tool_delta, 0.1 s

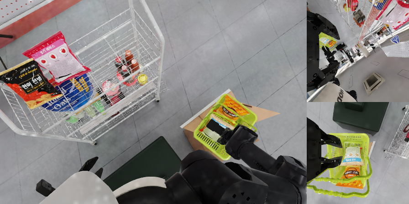R 389 1156 70, 13 98 13, 57 -18 80, 39. L -200 822 -45, 64 -4 77, 42 -82 -39, 94. Camera 936, 0 97 22, 100 0 0

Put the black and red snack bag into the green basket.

R499497444506500500511
